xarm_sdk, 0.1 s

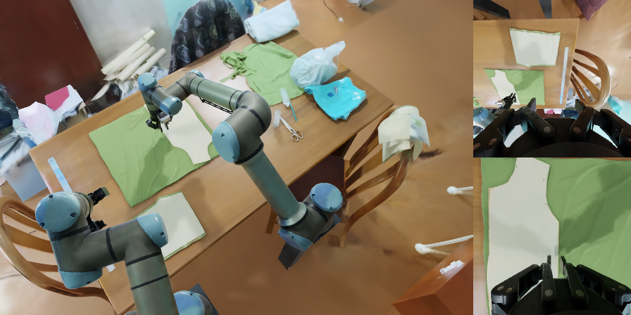R 747 -34 46, -1 0 -100, 3 100 0, 24. L 373 366 419, 49 -1 -87, 1 100 -1, 88. Camera -165 229 1276, 40 -31 -86, -61 -79 0
right.set_servo_cartesian([747.0, -33.7, 46.4, -179.9, -0.4, 178.1])
right.set_gripper_position(229)
left.set_servo_cartesian([372.6, 365.7, 419.2, -179.4, 29.2, 179.7])
left.set_gripper_position(850)

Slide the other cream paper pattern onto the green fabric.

right.set_servo_cartesian([748.0, -34.0, 61.3, -180.0, -0.2, 178.1])
right.set_gripper_position(232)
